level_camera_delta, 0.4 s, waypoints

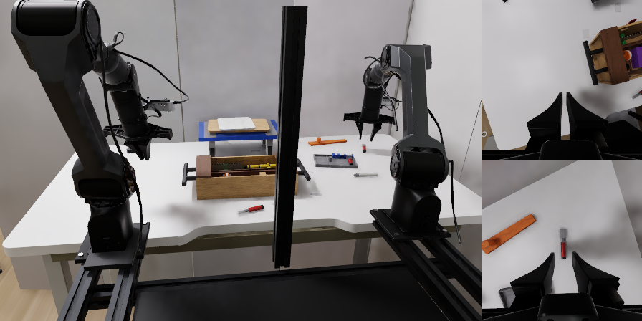R 433 420 1165, 7 97 25, 96 0 -27, 30. L -239 345 822, 5 94 34, 99 0 -14, 7. Camera 475, 0 40 92, 100 0 0

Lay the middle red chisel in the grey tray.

R503540510501500500501 L500500500500500500499
